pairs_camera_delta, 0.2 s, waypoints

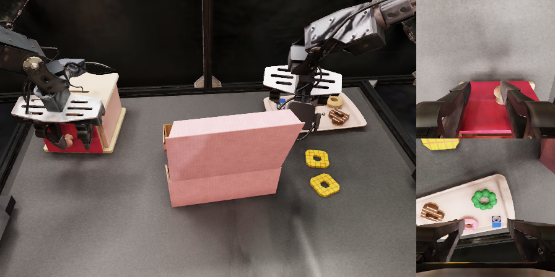R 194 -82 760, 8 36 93, -98 -13 13, 62. L -261 11 668, 0 57 82, -100 -3 2, 39. Camera 530, 0 -73 -69

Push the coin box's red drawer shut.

R: position x=+0 y=+0 z=+0 rotation rx=-0.1 ry=+0.1 rz=+0.1 grip=+1 | L: position x=+4 y=-11 z=+13 rotation rx=-0.3 ry=-0.2 rz=-0.3 grip=+1
